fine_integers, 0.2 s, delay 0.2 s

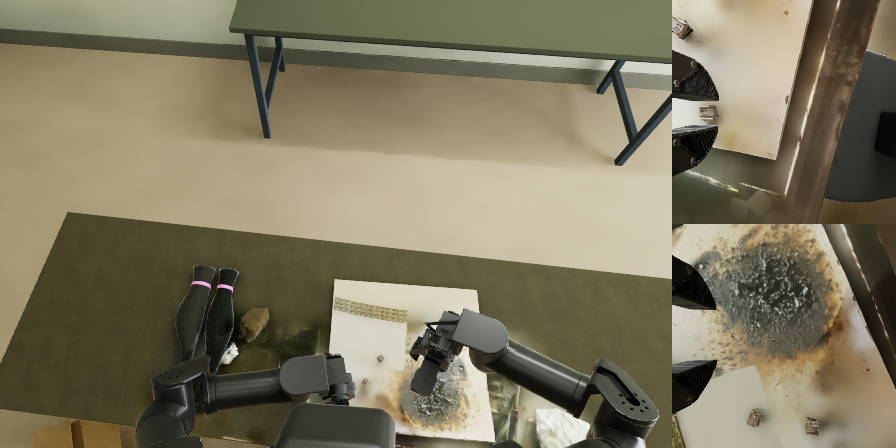R 321 -242 137, 0 -1 -100, 47 88 -1, 46. L 242 -6 57, 0 0 -100, -15 99 0, 22. Camera 27 4 1374, 50 0 -87, 0 -100 1
32055,-24212,13677,7557,30428,-107,4560,24179,-574,5738,2436,-31272,16,2206

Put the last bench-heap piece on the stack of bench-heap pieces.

32054,-24213,13676,7570,30419,-118,4568,25584,1001,10390,2441,-31285,-14,4572
